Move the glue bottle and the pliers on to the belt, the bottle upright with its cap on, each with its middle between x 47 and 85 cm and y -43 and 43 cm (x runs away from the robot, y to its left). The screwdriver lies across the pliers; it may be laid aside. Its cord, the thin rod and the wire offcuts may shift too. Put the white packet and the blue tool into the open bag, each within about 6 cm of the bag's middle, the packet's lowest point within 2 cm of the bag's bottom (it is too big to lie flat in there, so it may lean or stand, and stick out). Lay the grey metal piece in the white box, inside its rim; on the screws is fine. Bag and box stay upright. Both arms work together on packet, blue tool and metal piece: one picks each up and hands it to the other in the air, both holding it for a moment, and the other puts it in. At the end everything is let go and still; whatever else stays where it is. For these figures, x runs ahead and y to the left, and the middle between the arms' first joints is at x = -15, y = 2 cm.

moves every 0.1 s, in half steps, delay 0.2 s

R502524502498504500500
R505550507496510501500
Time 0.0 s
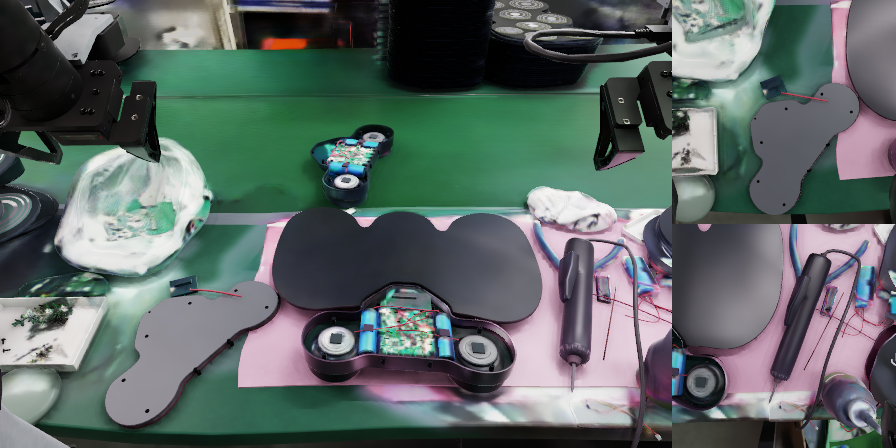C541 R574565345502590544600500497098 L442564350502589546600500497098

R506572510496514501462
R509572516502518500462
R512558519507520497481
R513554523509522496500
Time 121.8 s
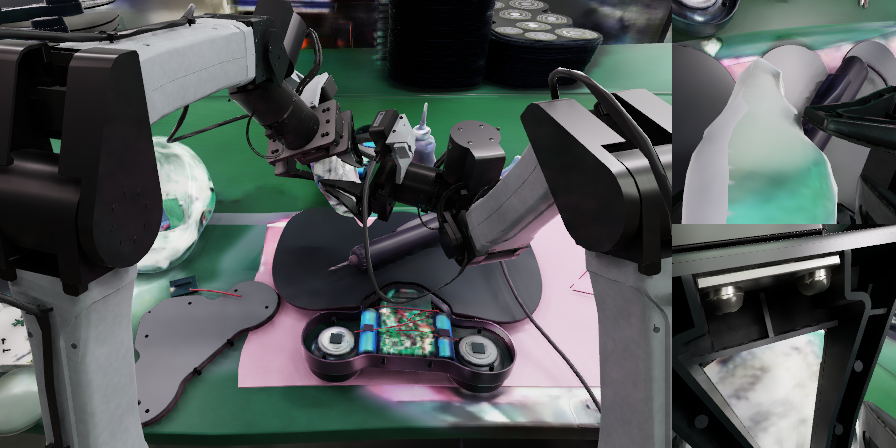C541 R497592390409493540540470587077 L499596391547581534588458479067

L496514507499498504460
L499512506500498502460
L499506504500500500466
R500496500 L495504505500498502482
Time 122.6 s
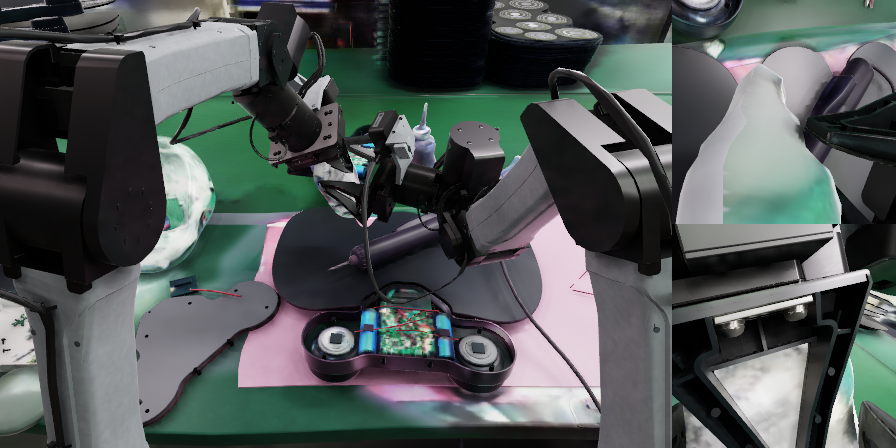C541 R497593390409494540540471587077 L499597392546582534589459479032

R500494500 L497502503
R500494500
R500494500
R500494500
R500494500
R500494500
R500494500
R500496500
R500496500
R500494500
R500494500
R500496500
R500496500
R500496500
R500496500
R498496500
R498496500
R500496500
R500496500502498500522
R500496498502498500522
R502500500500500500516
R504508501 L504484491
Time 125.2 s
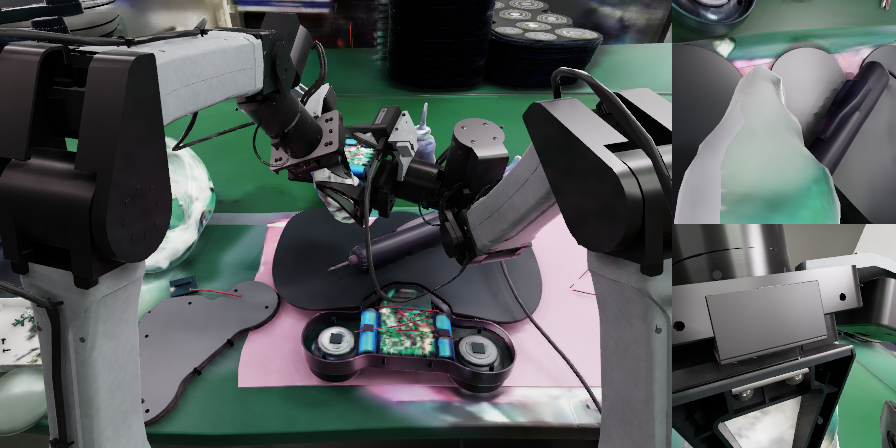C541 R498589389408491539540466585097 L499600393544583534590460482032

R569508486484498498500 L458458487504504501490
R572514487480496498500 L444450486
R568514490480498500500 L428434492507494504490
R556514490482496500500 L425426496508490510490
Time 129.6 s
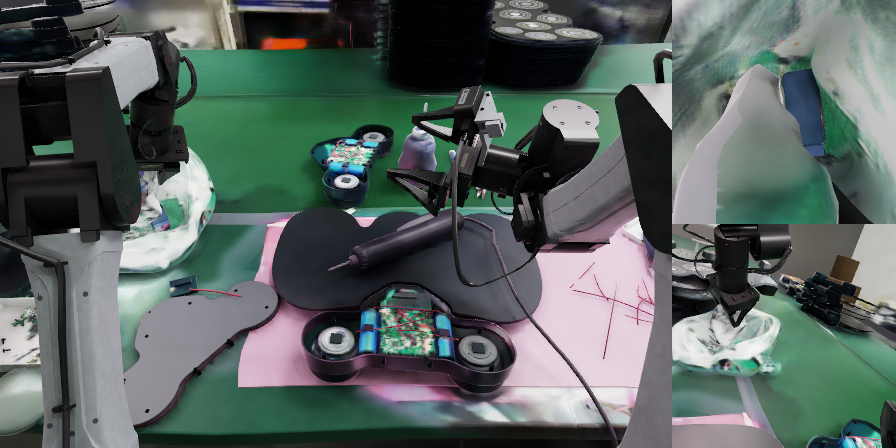C541 R520584386408493539539470587097 L421611408462589526588525541032

L477526491488490508490
L480522487490490508490
L480516487490492508490
L482514488490492508490
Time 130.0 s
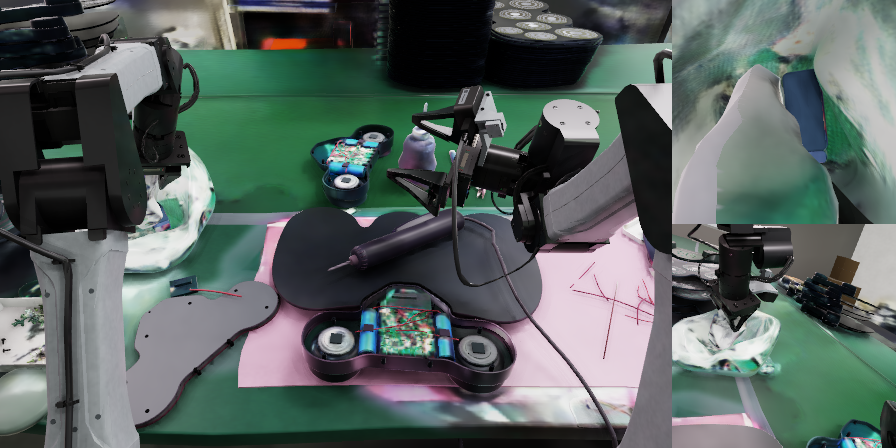C541 R520584386408493539539470587097 L420614408461589523587527541032

L482514488490492506490
L482516488490492506490
L485516486492494507490
L486510489495494505490
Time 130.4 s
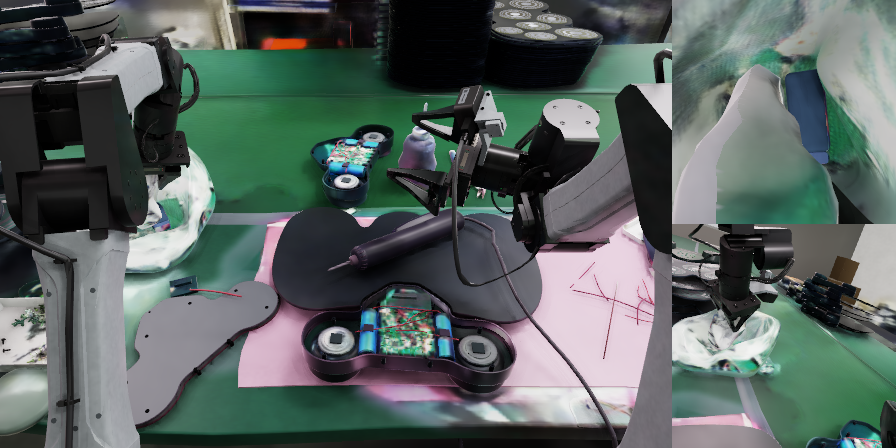C541 R520584386408493539539470587097 L420614408460589522586528542032

L491502494
L495504495
L498504498
hold
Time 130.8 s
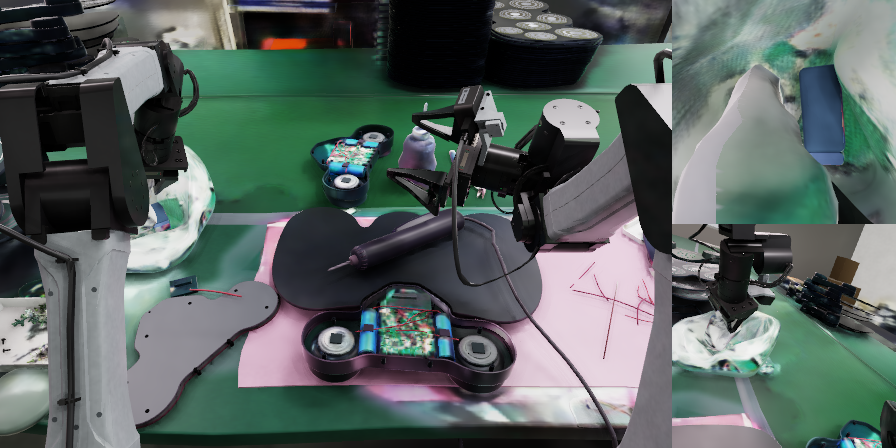C541 R520584386408493539539470587097 L418615407457588519584531544032

hold
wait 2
L502502500500502500534
L502500500500502500535
L502498498500502500524
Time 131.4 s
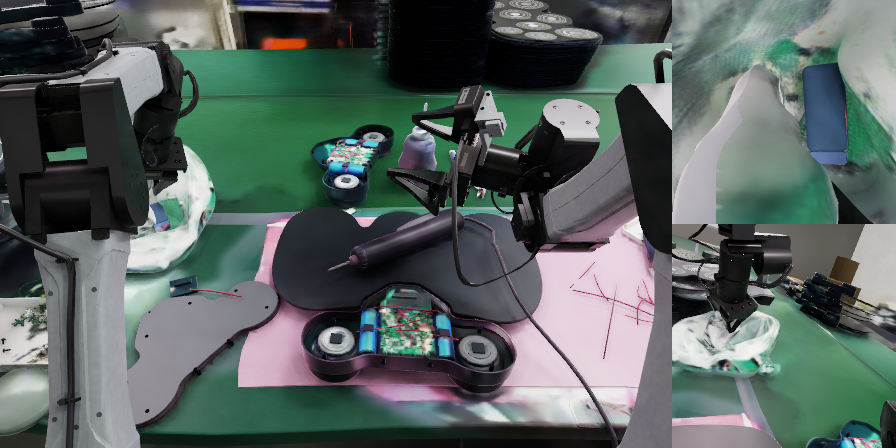C541 R520584386408493539539470587097 L418615407457588518584532544037

hold
L513476495
L525454489504502501500
L539422482508502502500
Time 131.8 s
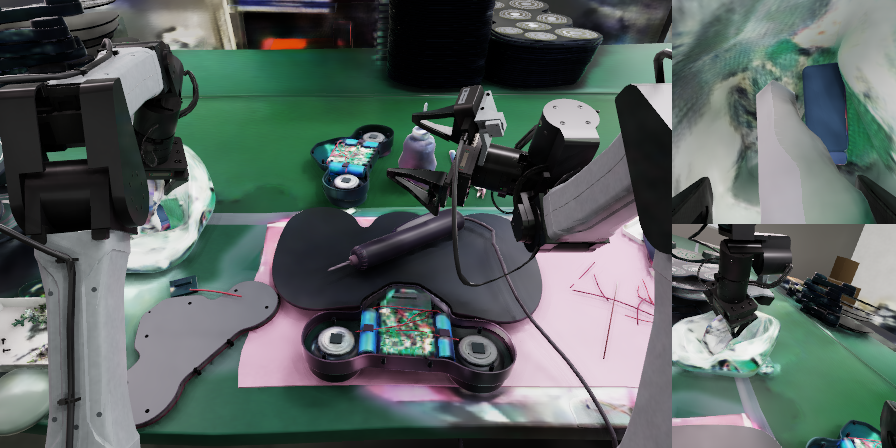C541 R520584386408493539539470587097 L418615407457588518584532544065

L548390478512500503500
L557366472518502504500
L560350470522502503500
L552358470524500503500
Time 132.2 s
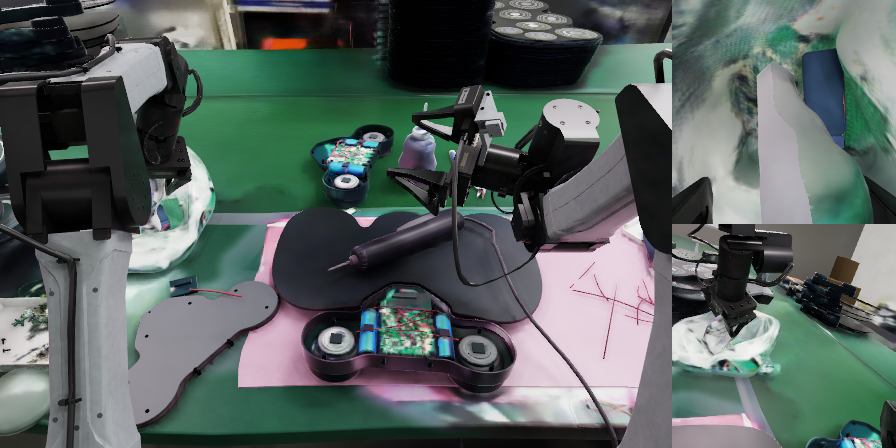C541 R520584386408493539539470587097 L421612405457589517584533544065

L541378470520498502500
L528414477516498503500
L518436485512500503500
L513448488510500502500
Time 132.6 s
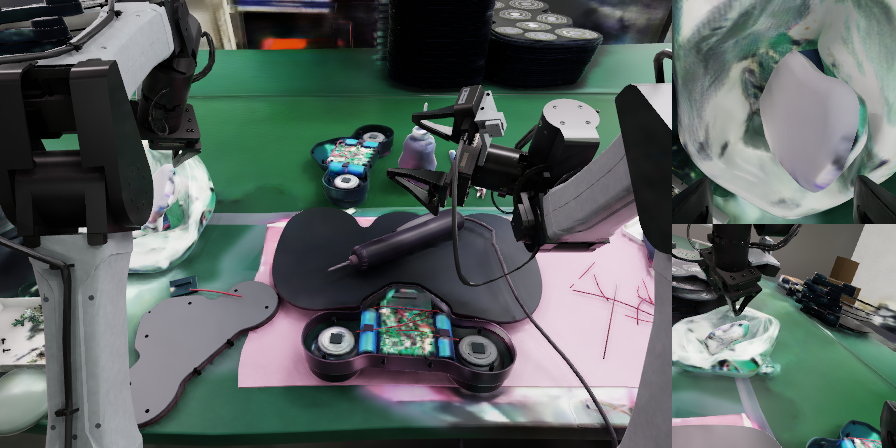C541 R520584386408493539539470587097 L427598402456586523583530546065

L510452490508502500500
L512452490510502500500
L512452492510502500500
L511454494510502500500
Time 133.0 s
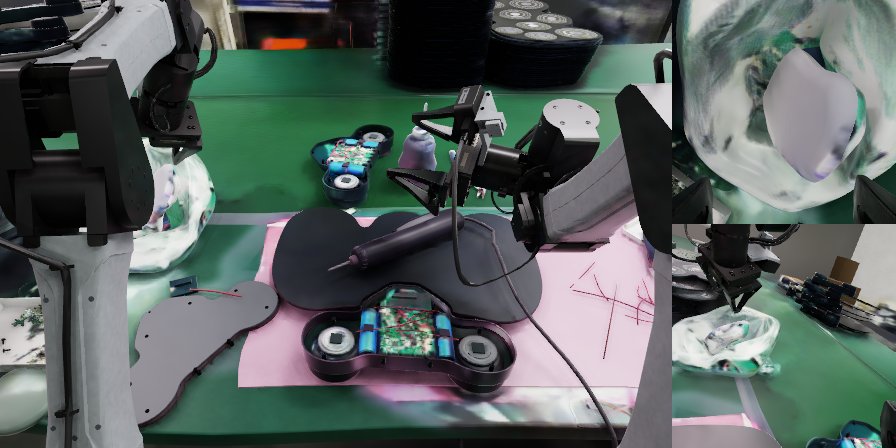C541 R520584386408493539539470587097 L428597401455586523583531547065

L509468496508502500500
L504486501
hold
L499506504
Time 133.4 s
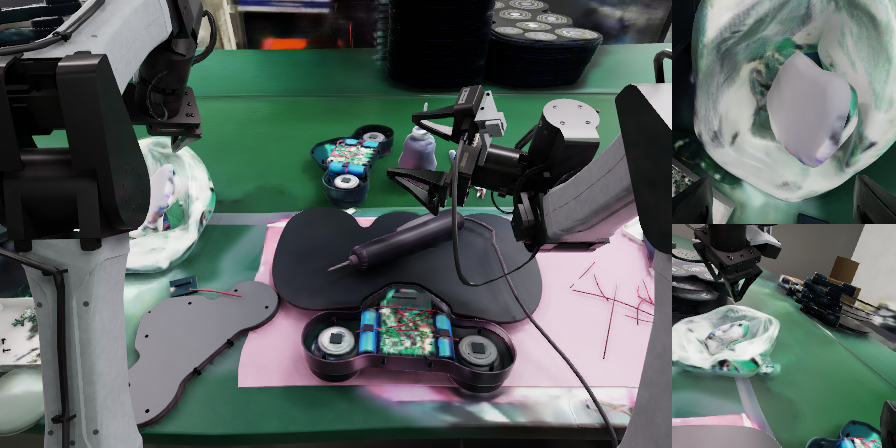C541 R520584386408493539539470587097 L429590399455585527583529547065

L499506504
L499506504
L499506504
L500506502
L500506502
L499506504
L499506504
L500506502
L500506502
L500506502
L500506502
L500506502
L500506502
L500506502
L502506502
L502506500
L500506500
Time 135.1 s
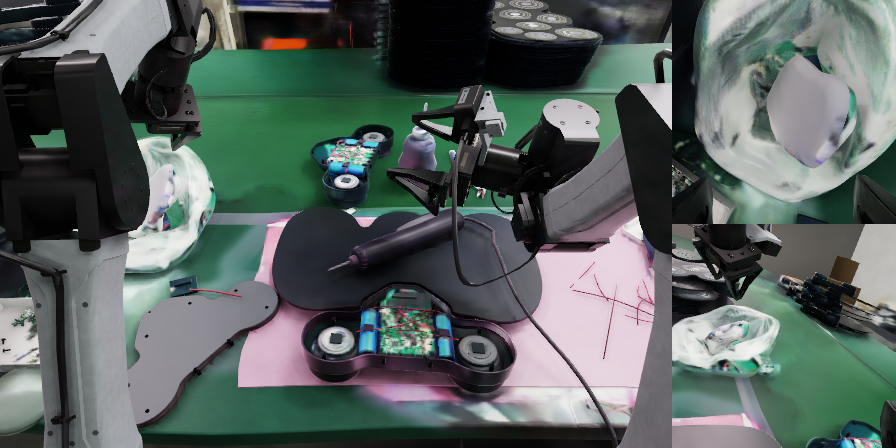C541 R520584386408493539539470587097 L429590400455585528583529547065

L500506500
L500506500
L500506500
L500506500
L500506500
L500506500
L500506500
L502506500
L502506500
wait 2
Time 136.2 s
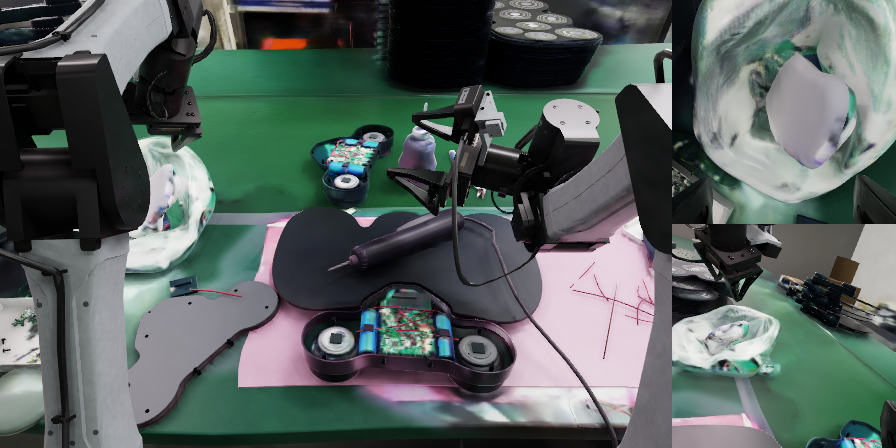C541 R520584386408493539539470587097 L429591400455585527583529547065

done
